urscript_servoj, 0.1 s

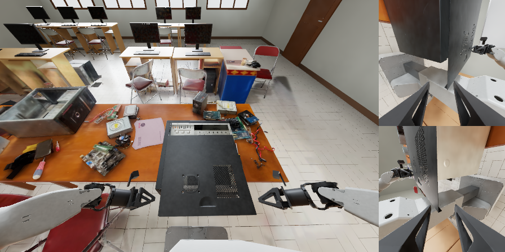R joints -14 -95 63 125 -115 -34 18, 255 -248 193, -1 83 -56, 0 -56 -83, 49. L joints 12 94 -62 -127 116 30 14, 255 228 189, 3 -82 -57, -1 -57 82, 50. Torso joints -227. Base. Head 0 50. Camera 158 62 784, 65 0 -76, 1 -100 0
servoj([-0.2481, -1.6562, 1.0942, 2.1865, -2.0099, -0.5925, 0.3187]) # right
rq_move(116) # right
servoj([0.2137, 1.6333, -1.0740, -2.2204, 2.0311, 0.5265, 0.2525]) # left
rq_move(113) # left
set_torso([-0.227])
set_base([0.000, 0.000, 0.0000])
set_head([0.0000, 0.8666])

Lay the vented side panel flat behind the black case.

servoj([-0.2462, -1.6114, 1.0942, 2.2136, -2.0340, -0.5753, 0.2487]) # right
rq_move(113) # right
servoj([0.2109, 1.5872, -1.0740, -2.2543, 2.0616, 0.5116, 0.1771]) # left
rq_move(114) # left
set_base([0.000, 0.000, -0.0005])
